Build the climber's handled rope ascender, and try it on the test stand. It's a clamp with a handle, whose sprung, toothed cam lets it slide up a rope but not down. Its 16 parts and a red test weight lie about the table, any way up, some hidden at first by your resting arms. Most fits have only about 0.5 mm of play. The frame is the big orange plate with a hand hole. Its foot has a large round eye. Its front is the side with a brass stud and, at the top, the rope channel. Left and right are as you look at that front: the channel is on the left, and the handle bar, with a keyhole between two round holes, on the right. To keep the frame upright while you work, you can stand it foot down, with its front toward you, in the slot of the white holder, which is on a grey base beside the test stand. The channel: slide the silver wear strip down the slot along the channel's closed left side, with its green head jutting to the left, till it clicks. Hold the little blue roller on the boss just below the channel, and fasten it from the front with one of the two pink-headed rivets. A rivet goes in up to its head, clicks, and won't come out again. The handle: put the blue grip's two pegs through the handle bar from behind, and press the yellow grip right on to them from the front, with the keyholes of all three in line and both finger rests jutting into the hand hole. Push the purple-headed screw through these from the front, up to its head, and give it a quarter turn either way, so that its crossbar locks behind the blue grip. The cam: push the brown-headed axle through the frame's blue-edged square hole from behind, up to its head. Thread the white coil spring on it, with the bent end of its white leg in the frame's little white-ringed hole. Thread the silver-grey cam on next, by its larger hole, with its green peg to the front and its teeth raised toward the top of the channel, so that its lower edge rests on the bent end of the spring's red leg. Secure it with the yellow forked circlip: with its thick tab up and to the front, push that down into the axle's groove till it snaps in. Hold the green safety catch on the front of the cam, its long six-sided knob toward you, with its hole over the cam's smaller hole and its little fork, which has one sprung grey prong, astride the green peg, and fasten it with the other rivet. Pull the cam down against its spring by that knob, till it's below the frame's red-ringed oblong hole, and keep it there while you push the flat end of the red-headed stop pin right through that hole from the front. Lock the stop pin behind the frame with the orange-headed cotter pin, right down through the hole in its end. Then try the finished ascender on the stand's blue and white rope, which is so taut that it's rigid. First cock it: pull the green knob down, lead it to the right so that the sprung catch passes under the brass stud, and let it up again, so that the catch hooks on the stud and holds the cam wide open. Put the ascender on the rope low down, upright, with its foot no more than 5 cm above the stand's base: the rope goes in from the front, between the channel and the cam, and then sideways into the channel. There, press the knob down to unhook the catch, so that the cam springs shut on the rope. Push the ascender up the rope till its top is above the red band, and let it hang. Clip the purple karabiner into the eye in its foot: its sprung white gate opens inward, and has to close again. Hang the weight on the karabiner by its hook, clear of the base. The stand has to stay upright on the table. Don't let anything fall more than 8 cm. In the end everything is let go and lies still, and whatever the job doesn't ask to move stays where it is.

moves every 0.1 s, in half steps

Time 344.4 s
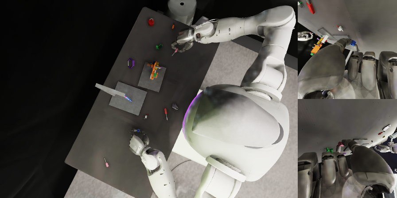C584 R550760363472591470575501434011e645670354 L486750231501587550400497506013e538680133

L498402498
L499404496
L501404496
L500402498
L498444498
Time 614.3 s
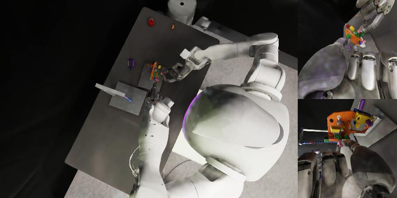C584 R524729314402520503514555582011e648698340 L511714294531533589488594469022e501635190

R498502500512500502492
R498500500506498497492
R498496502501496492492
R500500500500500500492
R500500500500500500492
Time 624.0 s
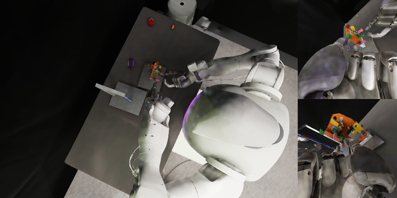C584 R528736312405487529527518595023e655706328 L511714294531533589488594469023e501635190

R498506500511506506500
R498504500506504503500
hold
hold
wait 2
R496500501
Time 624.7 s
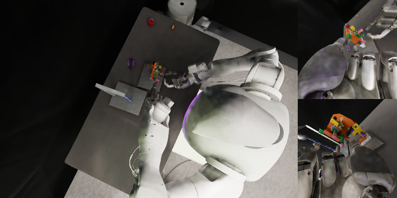C584 R528737312406484531529515595024e654707327 L511714294531533589488594469023e501635190

R494500503
R491502505498498502500
R491502505
R494500503
R494502501
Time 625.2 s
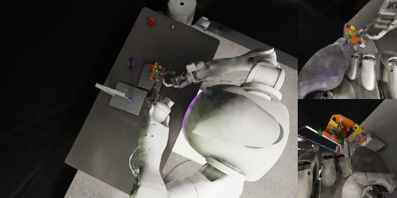C584 R526737313406483530528516595024e653708327 L511714294531533589488594469023e501635190

R494502501
R494500503
R494502503
R494502503
R496500501
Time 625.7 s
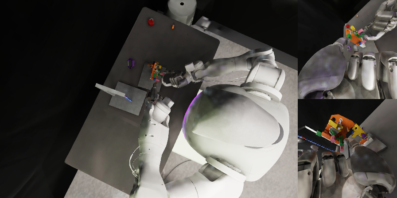C584 R524737314406483530528516595024e651709327 L511714294531533589488594469023e501635190

R496500501
R494502501
R494502501
R494500501
R494500501
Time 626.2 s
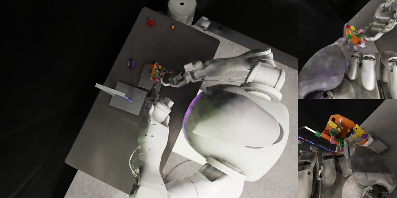C584 R523737314406483530528516595024e650710327 L511714294531533589488594469023e501635190

hold
Re497496510
Re497496510
hold
hold
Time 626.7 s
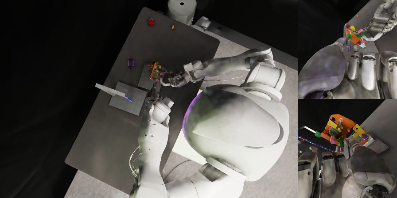C584 R522737314406483530528517595024e650710328 L511714294531533589488594469023e501635190

hold
R500500502500500500476
R500500500500500500476
R500500500500500500491
R500500500500500500491
R500500500500500500491
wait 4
R502500500506500499491
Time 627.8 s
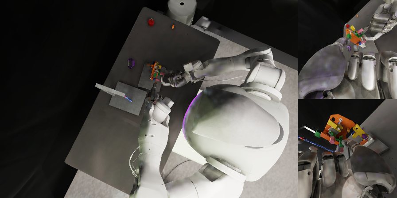C584 R522737314406483530528517595011e650710328 L511714294531533589488594469023e501635190

R502502498510500497491
R502504500510500497491
R502504500510500497491
R502504500508500497491
R502506502506498497491
